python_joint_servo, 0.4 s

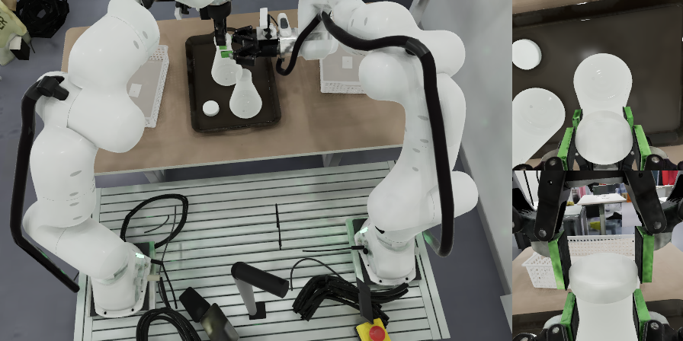R joints 8 29 13 -110 102 109 -140, 577 28 144, 5 100 0, 100 -5 0, 46. L joints -36 25 4 -78 -2 104 -117, 577 28 181, 0 1 -100, 100 -7 0, 51. Camera -268 0 1120, 40 -3 -92, -10 -99 -2
right.servo_j([0.148, 0.507, 0.224, -1.920, 1.787, 1.899, -2.447])
right.gripper.move(0.046)
left.servo_j([-0.635, 0.438, 0.066, -1.361, -0.029, 1.809, -2.049])
left.gripper.move(0.051)

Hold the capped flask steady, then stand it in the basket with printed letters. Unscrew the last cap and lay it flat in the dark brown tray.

right.servo_j([0.135, 0.488, 0.221, -1.932, 1.777, 1.889, -2.436])
right.gripper.move(0.006)
left.servo_j([-0.614, 0.346, 0.087, -1.423, -0.035, 1.781, -2.015])
left.gripper.move(0.011)
